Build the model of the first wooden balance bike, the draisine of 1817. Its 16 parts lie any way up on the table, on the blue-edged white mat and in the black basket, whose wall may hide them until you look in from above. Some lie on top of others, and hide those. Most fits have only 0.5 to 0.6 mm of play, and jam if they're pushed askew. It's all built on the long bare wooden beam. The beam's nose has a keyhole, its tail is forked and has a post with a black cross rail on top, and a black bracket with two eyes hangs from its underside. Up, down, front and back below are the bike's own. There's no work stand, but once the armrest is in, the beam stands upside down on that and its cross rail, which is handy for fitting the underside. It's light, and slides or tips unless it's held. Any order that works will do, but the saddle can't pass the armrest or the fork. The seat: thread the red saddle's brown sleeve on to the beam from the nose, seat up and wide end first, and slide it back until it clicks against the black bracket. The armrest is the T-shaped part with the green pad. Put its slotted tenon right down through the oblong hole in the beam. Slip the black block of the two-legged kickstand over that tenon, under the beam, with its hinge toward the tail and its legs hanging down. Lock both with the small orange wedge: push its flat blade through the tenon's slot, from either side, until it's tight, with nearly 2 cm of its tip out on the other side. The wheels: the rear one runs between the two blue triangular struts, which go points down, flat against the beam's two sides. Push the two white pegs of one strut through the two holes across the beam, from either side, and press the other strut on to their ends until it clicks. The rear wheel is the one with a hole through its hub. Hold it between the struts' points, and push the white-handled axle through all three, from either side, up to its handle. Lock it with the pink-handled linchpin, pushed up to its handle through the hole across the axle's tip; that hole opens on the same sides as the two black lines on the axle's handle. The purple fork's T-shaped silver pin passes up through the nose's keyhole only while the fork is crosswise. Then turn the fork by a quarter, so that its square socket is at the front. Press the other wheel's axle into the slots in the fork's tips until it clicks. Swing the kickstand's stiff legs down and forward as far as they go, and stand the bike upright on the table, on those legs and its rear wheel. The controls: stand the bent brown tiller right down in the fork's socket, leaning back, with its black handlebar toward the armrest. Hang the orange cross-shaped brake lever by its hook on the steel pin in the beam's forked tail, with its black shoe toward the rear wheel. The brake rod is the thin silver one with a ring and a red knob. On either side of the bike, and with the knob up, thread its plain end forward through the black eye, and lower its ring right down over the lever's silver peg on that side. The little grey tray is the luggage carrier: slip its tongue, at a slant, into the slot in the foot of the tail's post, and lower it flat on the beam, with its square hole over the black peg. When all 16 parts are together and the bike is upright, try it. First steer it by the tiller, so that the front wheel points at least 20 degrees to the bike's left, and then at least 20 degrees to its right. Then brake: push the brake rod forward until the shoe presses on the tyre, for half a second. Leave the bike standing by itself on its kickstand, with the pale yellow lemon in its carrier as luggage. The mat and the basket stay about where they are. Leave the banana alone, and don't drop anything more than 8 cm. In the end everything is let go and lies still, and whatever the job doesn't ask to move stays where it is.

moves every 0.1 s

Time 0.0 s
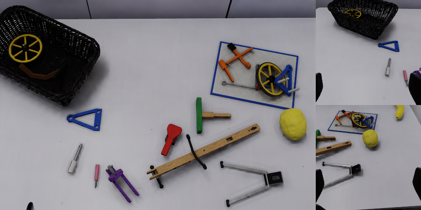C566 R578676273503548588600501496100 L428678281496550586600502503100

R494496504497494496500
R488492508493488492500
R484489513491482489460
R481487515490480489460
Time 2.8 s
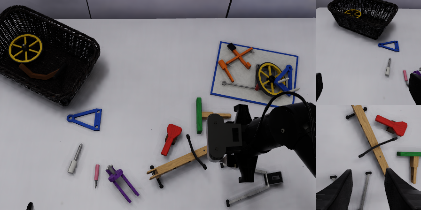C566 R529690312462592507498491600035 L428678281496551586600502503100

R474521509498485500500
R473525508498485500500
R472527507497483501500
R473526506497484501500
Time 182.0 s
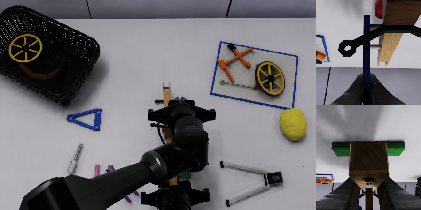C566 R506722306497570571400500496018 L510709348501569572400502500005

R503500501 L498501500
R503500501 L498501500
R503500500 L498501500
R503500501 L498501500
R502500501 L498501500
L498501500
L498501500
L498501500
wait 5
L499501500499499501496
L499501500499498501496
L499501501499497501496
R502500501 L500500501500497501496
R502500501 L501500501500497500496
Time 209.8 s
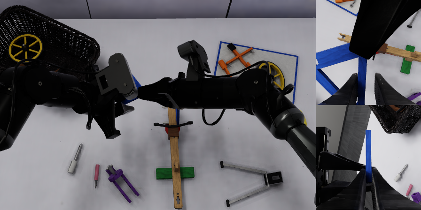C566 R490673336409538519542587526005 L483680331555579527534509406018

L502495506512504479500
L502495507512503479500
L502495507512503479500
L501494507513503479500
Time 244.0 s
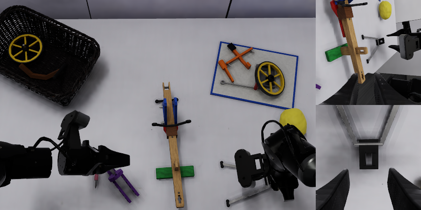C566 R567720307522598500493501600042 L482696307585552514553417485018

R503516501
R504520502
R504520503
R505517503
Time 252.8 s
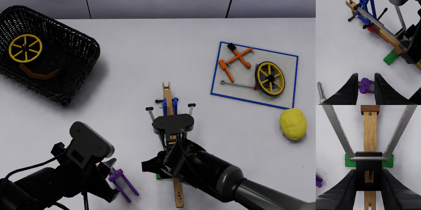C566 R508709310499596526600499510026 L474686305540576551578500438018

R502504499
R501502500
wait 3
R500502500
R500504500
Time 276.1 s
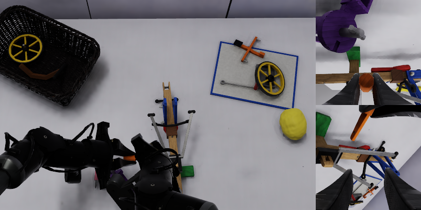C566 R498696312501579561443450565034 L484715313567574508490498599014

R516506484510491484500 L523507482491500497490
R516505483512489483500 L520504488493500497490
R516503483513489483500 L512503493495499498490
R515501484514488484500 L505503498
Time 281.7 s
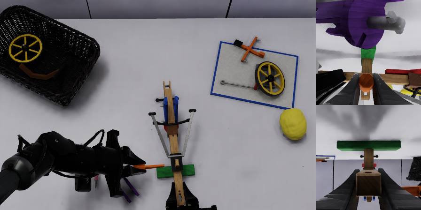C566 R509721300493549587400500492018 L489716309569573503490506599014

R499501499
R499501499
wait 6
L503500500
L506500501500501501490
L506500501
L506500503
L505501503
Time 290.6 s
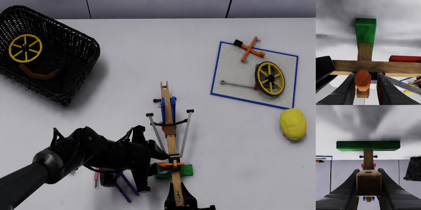C566 R508721300491550586400499491018 L503716311567574503491504599024

R504501502
R504501502
R504501502
R504501502
R503501501
R503501501
R502501501
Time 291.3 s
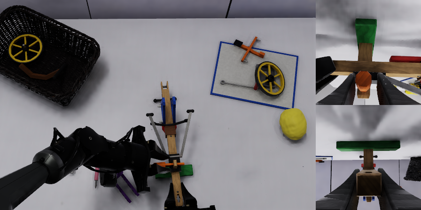C566 R508721300492550586400499491018 L503716311567574503491504600024

R502501501
R502501500
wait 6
L493493499
L486486498
L480476495500502501500
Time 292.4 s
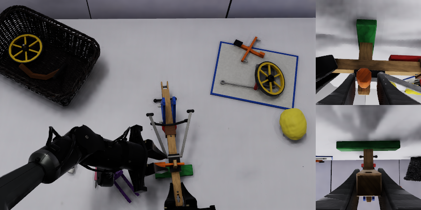C566 R508721300492550586400499491018 L501714311567574502491505600024

L476469490501505502500
L484475483502512504500
L493482478503517507500
L498489476504520509530
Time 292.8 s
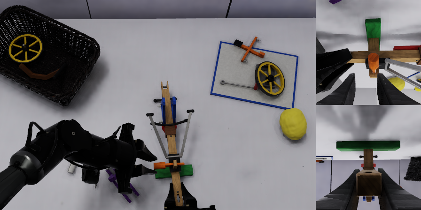C566 R508721300492550586400499491018 L495707307563577495504503600030

L498492475505520510530
L496493476505520511517
L494493478505520512500
L491493482506519513500
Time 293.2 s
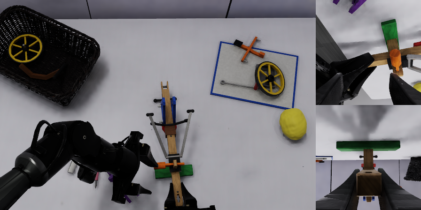C566 R508721300492550586400499491018 L494706300551585486526500597053

L488493484507518513500
L485494488507517515500
L483496491507516516500
L480504496508514517500
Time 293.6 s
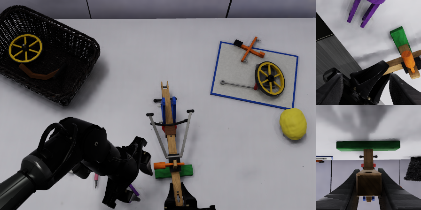C566 R508721300492550586400499491018 L488705296530594485545500589053

L479512500509512518500
L479518505510512518500
L479521507510511518500
L480521510511512518500
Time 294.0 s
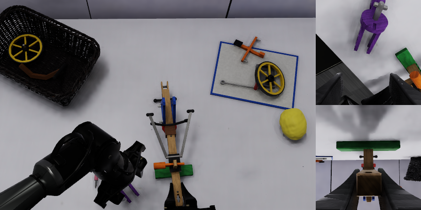C566 R508721300492550586400499491018 L482710297512599491555501583053

L482520511511511516500
L488515508508508511500
L491512509508508509500
L493510509508508508500
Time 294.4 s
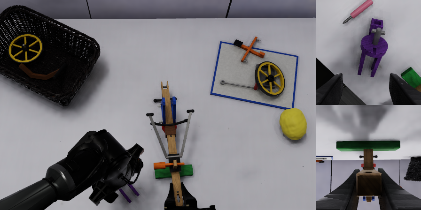C566 R508721300492550586400499491018 L477714301496600501564502577053

L494510508508509508500
L496508506506507506500
L497507506506506506500
L498507507506506506500
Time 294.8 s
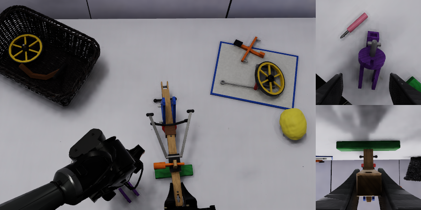C566 R508721300492550586400499491018 L475716303489599507569502573053

L498507508506507506500
L497507508506508506500
L498506506505507504500
L500505503503505502500
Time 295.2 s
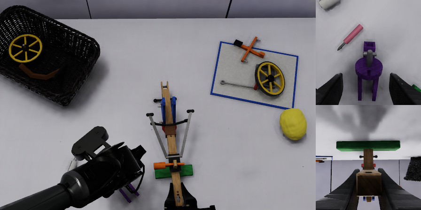C566 R508721300492550586400499491018 L474717305484598513573503569053

L501504501502503500500
L502503500
L502503499
L502502499
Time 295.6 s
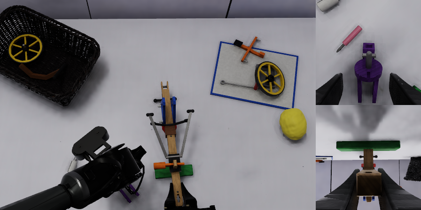C566 R508721300492550586400499491018 L474718305484598514574502568053

L502502499
hold
hold
hold
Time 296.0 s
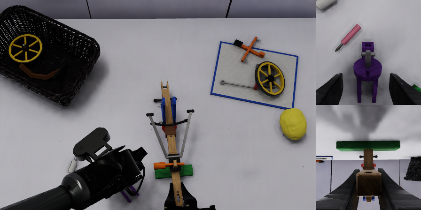C566 R508721300492550586400499491018 L475718305485598514574502567053

hold
L499508503
L498514505501500500500
L497518506
L497518505
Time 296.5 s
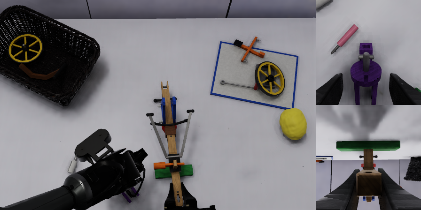C566 R508721300492550586400499491018 L475722306485598515575501566053

L497516504
L497513504
L497511503
L497509503
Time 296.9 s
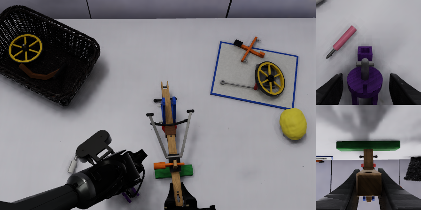C566 R508721300492550586400499491018 L474726306486598516575501566053

L497509502
L496509502
L496509502
L497506502500499500460
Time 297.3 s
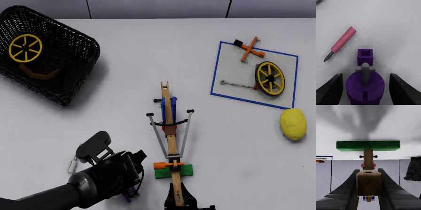C566 R508721300492550586400499491018 L474728307486598516575500566046

L498504502500499500460
L498502501500499501461
L498502501500499501464
L497502501500499500464
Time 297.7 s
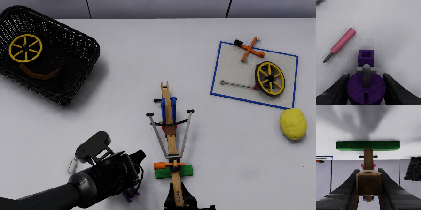C566 R508721300492550586400499491018 L474728307486598516575500567037

L497502501500499500464
L498502501
L499502500
L499502500
L499502500
L499502500
L499502500
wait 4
L499502500
hold
hold
R500500500500500500514
R500500500500500500511
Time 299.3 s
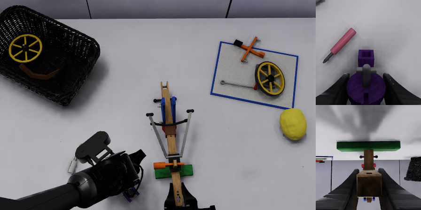C566 R509723299493551586400500492024 L474728307486598516574500567037

R500500501500500500509
R495493502
R494491503502497501500
R494491503502498501500
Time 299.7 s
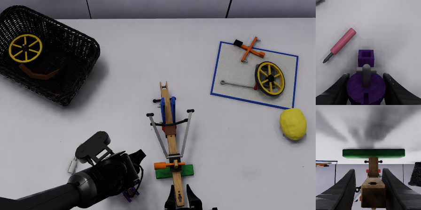C566 R510724299494552585400500493028 L474728307486598516574500567037

R494492502502498501500
R495493502
R496495502
R497496501
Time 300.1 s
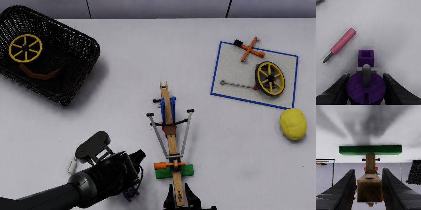C566 R509723300493551586400500492028 L474728307486598516574500567037

R499497501
R499498501
hold
hold
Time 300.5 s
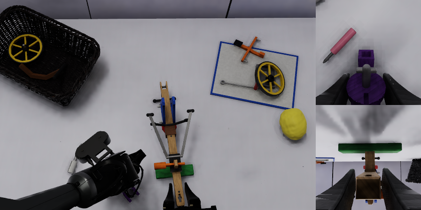C566 R509722300493551586400500492028 L474728307486598516574500567037

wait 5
L500491500
L501480499
L504466497499500497490
L508454495498499494490
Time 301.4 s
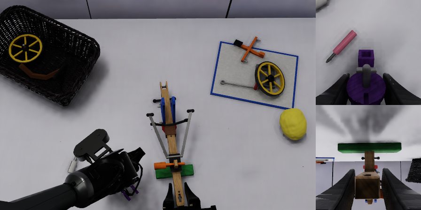C566 R509722300493551586400499492028 L474724307487598516574499567037

L509460495497499494490
L514462490495498490490
L519461486494498486490
L519464486494499486490
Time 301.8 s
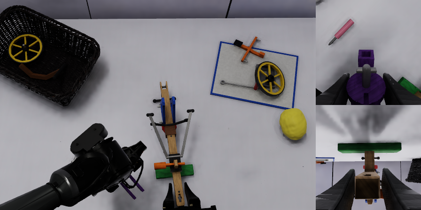C566 R509722300493551586400499492028 L478713305496599512572494570037

L521462485495500484490
L522460484495502483490
L521461485495502484490
R501494490 L524460484495503482490
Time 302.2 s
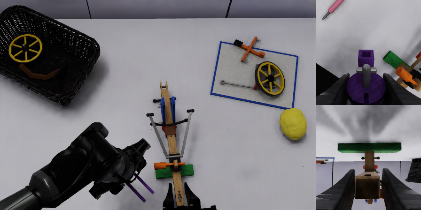C566 R509722300493551586400499492028 L484703301514599505570486570037

R502488481 L527459482495504479490
R502490483 L521467485497504484490
R504487476 L522471487498503484490
R505483470 L522473489499503483490
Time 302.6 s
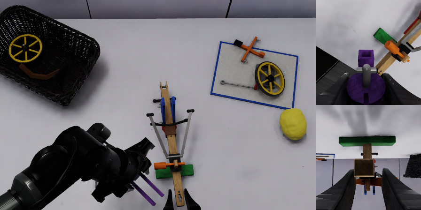C566 R509718294492550586400499491028 L489697298528596502568479570037

R505482469 L522475489499503483490
R516485482496509499500 L524472491500502480490
R524487496493516498500 L527468493501501477490
R531489505490521498500 L528462495503500474490
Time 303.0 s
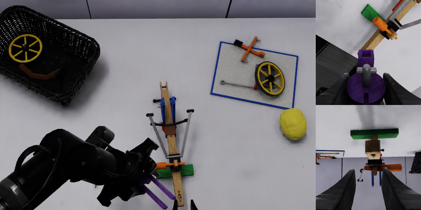C566 R513712289500553585400499501028 L495691296546589500563468571037

R533492508488522498500 L528458497504499473490
R532494507487522499500 L525455501505498473490
R530496504485521500500 L523453503506497474490
R528496500484520501518 L519452506507496474490
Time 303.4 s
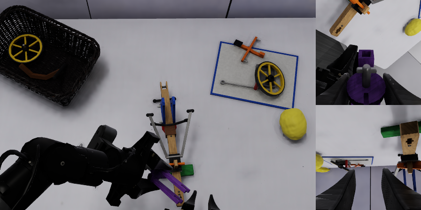C566 R522709292520564574403501525032 L501681297567574504549451572037

R525496497483519502518 L516450508508494475490
R522496493482518504510 L511449510508493475490
R519496491481517505500 L507447512509492476490
R514495489480515507500 L502447514510491477490
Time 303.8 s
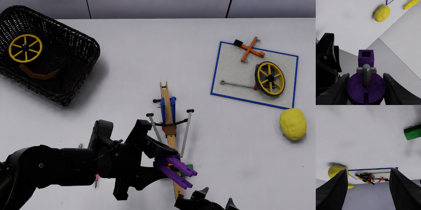C566 R529707291530578556411503545046 L504669301582556516529438573037

R511494487479514508500 L499447515510490477490
R506492486479512511500 L493448516510488478490
R503490485480511512500 L489449517510487479490
R498487484481509514500 L487454515509488482490
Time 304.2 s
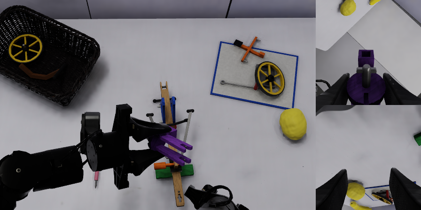C566 R532703288527590534418503557046 L501657308588536532504429570037

R495485484481508516500 L487458513509489484490
R491482485482507518500 L492468506507494489490
R488480486483506520500 L497477501505498493490
R485476487485504522500 L500482497504500496490
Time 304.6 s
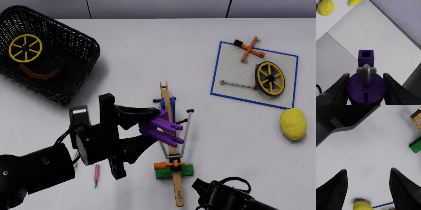C566 R531697285511598515423498564046 L498652312587527541491426567037

R483473488486503523500 L502484495503501497490
R481468490488501524500 L502485494503501497490
R480465491490500525500 L503485494503502497490
R479461493493499526500 L503487494503502497490
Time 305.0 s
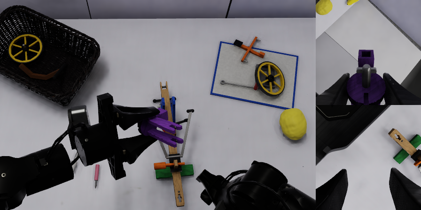C566 R527687283486599504427487567046 L498650312587526542490426566037

R479459494495499527500 L502490496502502498490
R480456495497498527500 L502492497
R481455495499497526500 L501495499
R485466496500498519500 L501498499
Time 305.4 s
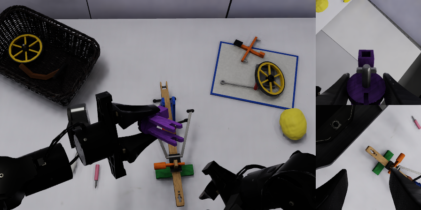C566 R522674282460592501431469566046 L498648312588524542489425565037

R487466497501498518500 L501500498
R488462498502498520500
R489466498502498517500
R489462497504497519500
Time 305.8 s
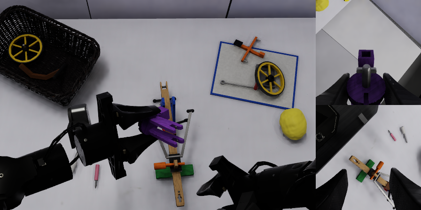C566 R520664282445583503437456563046 L498648311588524542489425565037

R489459497505497520500
R491464498505498517500
R488461503506501518500
R487459508506504520500
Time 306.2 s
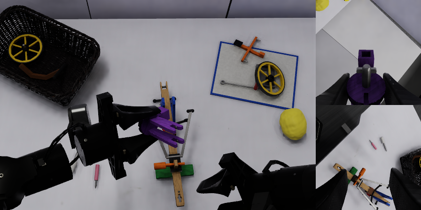C566 R518652282430571507445441559046 L498648311588524541489425565037

R488468508505504516500
R485472519505509517500
R483475528503514516500
R485480526502513514500
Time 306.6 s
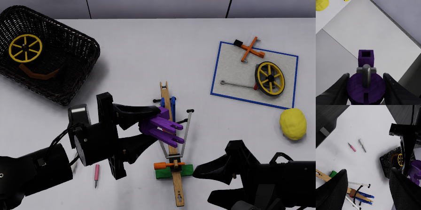C566 R515645287422560517460431560046 L498648311588524541489425565037

R487482526500514513500
R488483525500513513500
R488485525499513513500
R489487523499511511500
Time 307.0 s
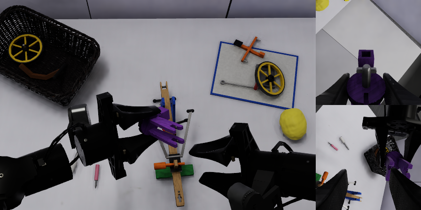C566 R513641293419553526472427562046 L498648311588524541489425565037

R491491520498509509500
R492493517498508508500
R493493515498507508500
R494493514498507508500
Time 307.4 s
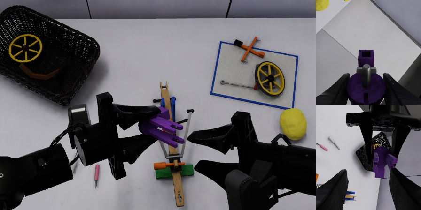C566 R512639297418548532480425563046 L498648311588524541489425565037

R494494513498506507500
R494495514497506507500
R494496513497506506500
R495497510498505505500
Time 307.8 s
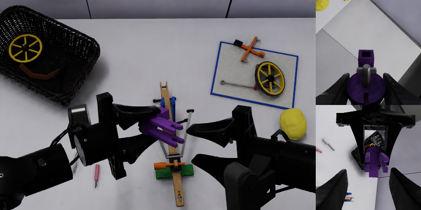C566 R511638299418545535486425564046 L498648311588524541489425565037

R496498508498504504500
R496498506499503503500
R496499505499502503500
R497499505499502503500
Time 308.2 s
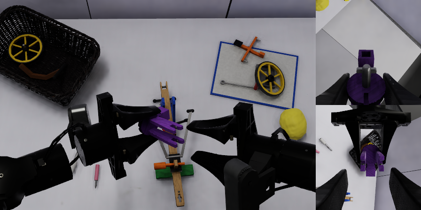C566 R511637300418544536488425565046 L498648311588524541489425565037

R497500504
R497501502
R498501501
hold
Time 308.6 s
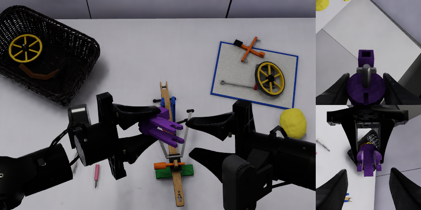C566 R511637301418543537490425565046 L498648311588524541489425565037

hold
hold
hold
R492503502
